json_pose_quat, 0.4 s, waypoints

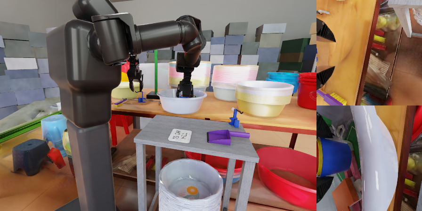R 632 -63 102, 47 38 -80, -60 80 2, 67. L 394 177 156, 22 22 -95, -65 76 2, 43. Camera -275 -706 360, 68 68 -28, 71 -71 0
{"right": {"position": [0.632, -0.063, 0.102], "rotation": [0.298, -0.299, 0.900, 0.111], "gripper": 0.067}, "left": {"position": [0.394, 0.177, 0.156], "rotation": [0.145, -0.341, 0.927, 0.064], "gripper": 0.043}}

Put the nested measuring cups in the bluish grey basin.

{"right": {"position": [0.635, -0.064, 0.098], "rotation": [0.298, -0.298, 0.900, 0.112], "gripper": 0.025}, "left": {"rotation": [0.148, -0.340, 0.927, 0.061], "gripper": 0.044}}
